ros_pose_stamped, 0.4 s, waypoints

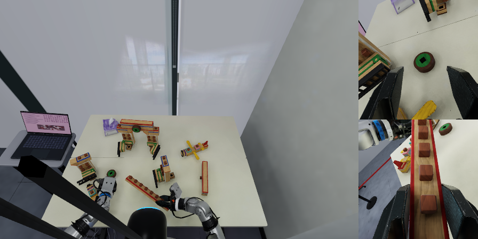R 224 -2 126, 25 94 -24, 75 -34 -57, 31. L 329 262 120, 89 16 -42, -2 -92 -39, 49. Camera -62 -68 1000, 68 -4 -73, -3 -100 2
right_pose: {position: {x: 0.2245, y: -0.0019, z: 0.1256}, orientation: {x: -0.741, y: -0.264, z: -0.350, w: 0.510}}
right_gripper: {position: 0.0314}
left_pose: {position: {x: 0.3290, y: 0.2617, z: 0.1198}, orientation: {x: -0.836, y: 0.113, z: -0.510, w: 0.167}}
left_gripper: {position: 0.0490}

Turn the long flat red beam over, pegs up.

right_pose: {position: {x: 0.2209, y: 0.0142, z: 0.0872}, orientation: {x: -0.759, y: -0.368, z: -0.373, w: 0.387}}
right_gripper: {position: 0.0000}
left_pose: {position: {x: 0.3104, y: 0.2633, z: 0.1432}, orientation: {x: -0.867, y: 0.017, z: -0.497, w: 0.031}}
left_gripper: {position: 0.0491}
